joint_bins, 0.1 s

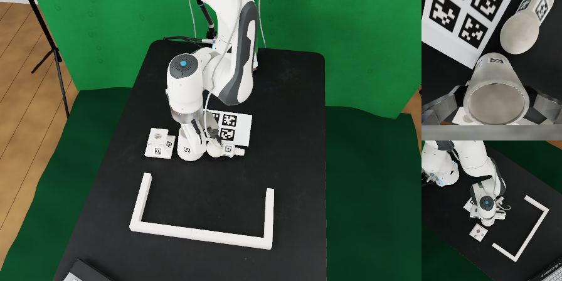R joints 22 14 -30 -156 29 167 68, 375 -97 90, 0 0 -100, 87 50 0, 67. Camera 961 39 941, -56 -7 -83, -12 99 0

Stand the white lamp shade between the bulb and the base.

127 128 129 128 128 127 126 255
